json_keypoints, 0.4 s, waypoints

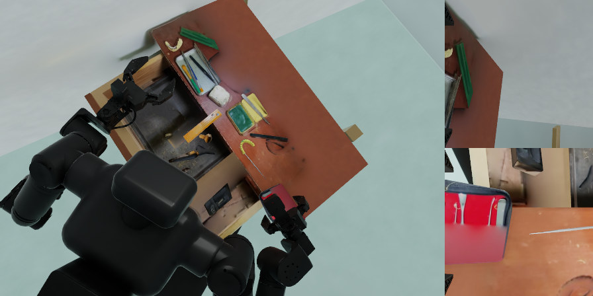R 182 -325 196, 18 21 -96, 90 -42 8, 107. L 376 238 297, 95 -14 -28, -14 -99 -1, 108. Camera 159 -119 1539, 7 5 -100, 52 -85 0
{"right": {"points": [160.6, -350.0, 310.9, 124.8, -298.3, 190.6, 239.6, -351.4, 200.5]}, "left": {"points": [261.6, 253.9, 330.7, 366.5, 174.3, 296.9, 384.9, 300.8, 297.8]}}

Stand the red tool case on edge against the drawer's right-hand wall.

{"right": {"points": [101.1, -300.3, 284.3, 126.5, -281.5, 157.1, 206.2, -324.8, 210.1]}}
